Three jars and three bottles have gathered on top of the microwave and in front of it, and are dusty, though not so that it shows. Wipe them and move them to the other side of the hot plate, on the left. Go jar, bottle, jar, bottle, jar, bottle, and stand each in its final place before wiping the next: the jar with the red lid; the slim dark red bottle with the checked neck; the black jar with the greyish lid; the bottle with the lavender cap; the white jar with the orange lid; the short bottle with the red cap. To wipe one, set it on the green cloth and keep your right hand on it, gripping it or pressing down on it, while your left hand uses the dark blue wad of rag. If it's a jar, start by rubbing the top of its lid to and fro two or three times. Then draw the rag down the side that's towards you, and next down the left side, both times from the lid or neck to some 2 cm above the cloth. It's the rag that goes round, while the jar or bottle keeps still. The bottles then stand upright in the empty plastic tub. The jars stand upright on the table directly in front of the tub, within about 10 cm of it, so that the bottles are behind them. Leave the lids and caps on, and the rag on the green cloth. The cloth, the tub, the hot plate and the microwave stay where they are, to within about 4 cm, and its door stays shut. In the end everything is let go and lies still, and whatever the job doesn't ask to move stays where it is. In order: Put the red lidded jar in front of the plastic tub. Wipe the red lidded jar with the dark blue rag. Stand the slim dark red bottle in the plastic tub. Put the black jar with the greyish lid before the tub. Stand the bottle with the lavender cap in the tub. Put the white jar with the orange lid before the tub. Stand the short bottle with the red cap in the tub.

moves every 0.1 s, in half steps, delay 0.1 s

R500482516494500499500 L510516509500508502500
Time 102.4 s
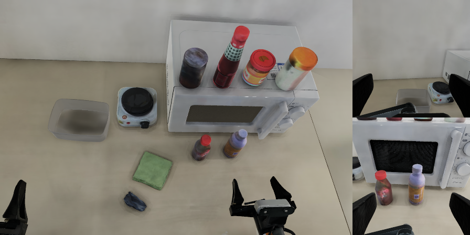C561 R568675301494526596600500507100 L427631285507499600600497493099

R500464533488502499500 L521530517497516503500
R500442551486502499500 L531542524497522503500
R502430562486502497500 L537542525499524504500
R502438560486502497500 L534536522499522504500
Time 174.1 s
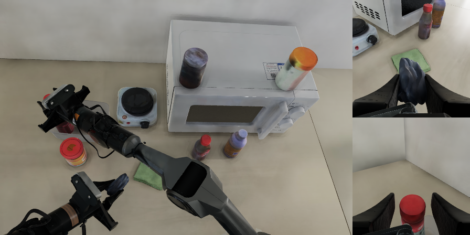C561 R423671357421525556558502581049 L478687298564549559569499427028

R504522499497500493500
R504522501495500495500
R504522501495500495500
R519494490497500495500
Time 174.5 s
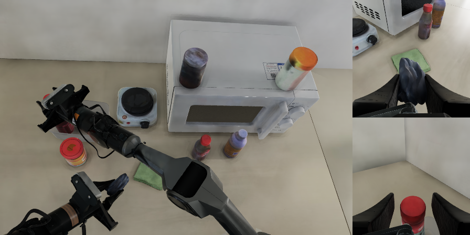C561 R423671357421525556558501581050 L478687298564549559569499427028

R534466479
R552428471499500498500
R565398470498502500500
R574402481497504497500
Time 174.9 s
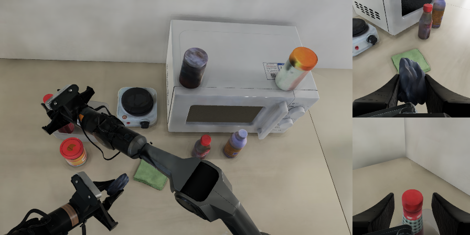C561 R429666353422529555558501581050 L478687298564549559569499427028

R580420492493506494500
R583444505492510492500
R587460514490512489500
R564478515492510492500
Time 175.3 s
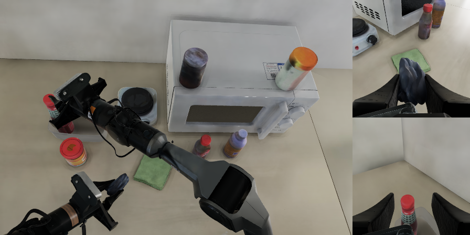C561 R441651350424532557560502580050 L478687298564549559569499427028

R564478515492510492540
R569474512492510492540
R557480511494508492534
R563474513494510492515
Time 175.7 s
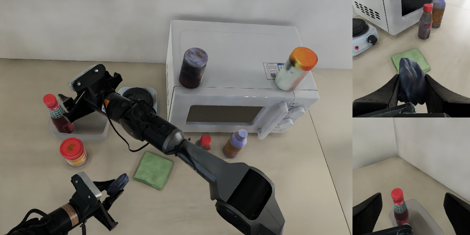C561 R451646351428538558564503577089 L478687298564549559569499427028

R571472513494512492505
R557482511493510494500
R564476515494512492500
R572474515494514492500
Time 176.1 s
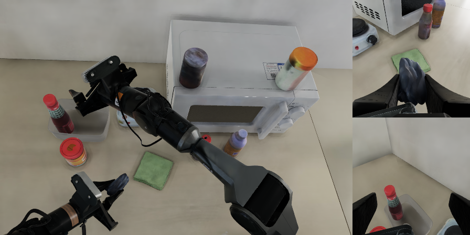C561 R460641352432542560568504574098 L478687298564549559569499427028

R558482514494512492500
R565476513496512493500
R573476513494514492500
R559480512495510495500
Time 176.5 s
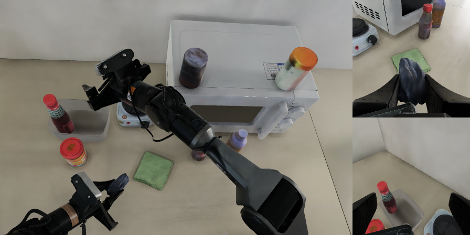C561 R469637352437547562572504570098 L478687298564549559569499427028

R565476513496512493500
R571474513494514492500
R557480509496512493500
R563470511496512493500
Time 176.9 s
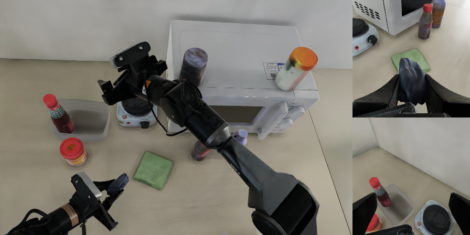C561 R478634353442551564576504565098 L478687298564549559569499427028

R573464511496514493500
R559472512497512495500
R565472511497514495500
R571472511496516493500
